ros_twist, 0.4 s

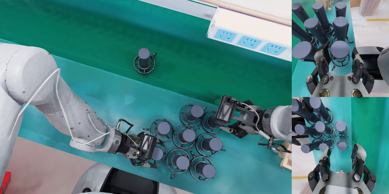R 393 -207 228, 4 50 -87, 100 -7 1, 68. L 221 -46 132, 1 -90 -43, -100 -1 0, 68. Camera 231 -3 942, 20 6 -98, 30 -95 0

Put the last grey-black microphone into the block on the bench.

right_twist: {linear: {x: 0.000, y: 0.000, z: 0.000}, angular: {x: 0.00, y: 0.00, z: 0.00}}
right_gripper: {position: 0.069}
left_twist: {linear: {x: 0.003, y: 0.040, z: 0.042}, angular: {x: 0.00, y: 0.00, z: 0.00}}
left_gripper: {position: 0.069}
